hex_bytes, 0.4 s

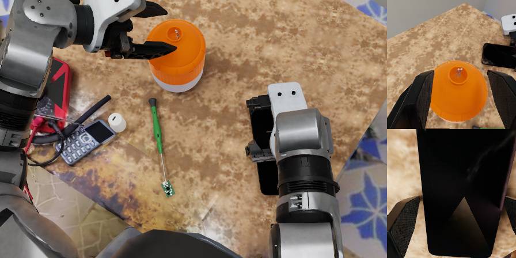R 133 740 181, -3 99 16, 99 1 11, 81. L -37 587 310, 84 50 20, 24 -1 -97, 51. Camera 754, 0 96 28, 100 0 0

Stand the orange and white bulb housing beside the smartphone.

7EB8345A783A8F572904A7857F291380080080063E
